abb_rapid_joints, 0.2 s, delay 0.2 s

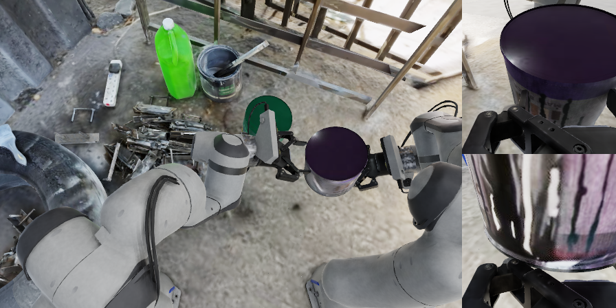R joints -13 9 -24 -141 47 95 23, 355 -344 155, 2 89 -46, 100 -3 -2, 88. L joints -23 -1 -18 -137 -108 130 -46, 355 -200 291, -2 -95 -30, -100 2 1, 87. Camera 37 50 1124, 38 -3 -93, -5 -100 1
T_ROB_R: MoveAbsJ [-12.9,8.9,-24.4,-140.6,47.5,94.7,23.3], vmax, fine, tool0;
T_ROB_R: g_MoveTo 87.6;
T_ROB_L: MoveAbsJ [-23.2,-1.1,-18.2,-137.2,-108.5,130.3,-45.8], vmax, fine, tool0;
T_ROB_L: g_MoveTo 87.4;

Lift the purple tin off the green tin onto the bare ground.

T_ROB_R: MoveAbsJ [-14.4,14.7,-23.7,-141.7,48.4,93.8,14.1], vmax, fine, tool0;
T_ROB_L: MoveAbsJ [-25.6,6.9,-20.3,-136.0,-117.8,131.9,-33.8], vmax, fine, tool0;
T_ROB_L: g_MoveTo 87.1;
